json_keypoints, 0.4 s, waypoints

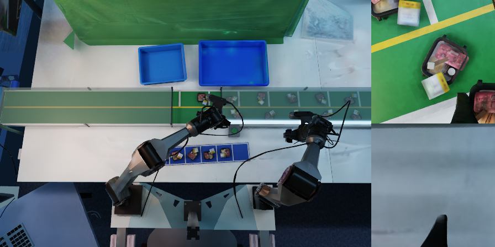R 236 -435 95, -2 0 -100, 2 -100 0, 67. L 316 -92 90, 22 -11 -97, -33 -94 4, 36. Camera 13 2 1231, 24 3 -97, 2 -100 -2
{"right": {"points": [238.2, -435.6, 214.6, 235.5, -391.3, 94.8, 237.0, -478.7, 94.4]}, "left": {"points": [289.8, -78.4, 206.4, 306.5, -118.3, 91.0, 324.8, -65.2, 89.0]}}

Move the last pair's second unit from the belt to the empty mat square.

{"right": {"points": [238.3, -435.4, 214.9, 235.6, -390.9, 95.0, 237.2, -479.2, 94.7]}, "left": {"points": [249.8, -122.7, 204.8, 271.3, -153.3, 89.9, 282.3, -126.8, 88.5]}}
